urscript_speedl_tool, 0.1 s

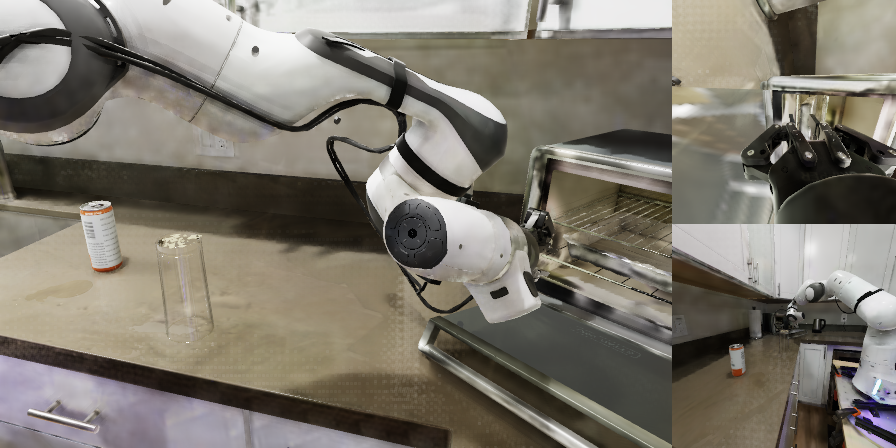R 315 307 631, 68 38 62, 30 -92 23, 32. Camera 426, 0 37 93, 100 0 0

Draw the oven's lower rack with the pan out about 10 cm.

speedl(in_tool([0.001, -0.001, 0.097, 0.00, 0.00, 0.00]), a=5)
rq_move(163)
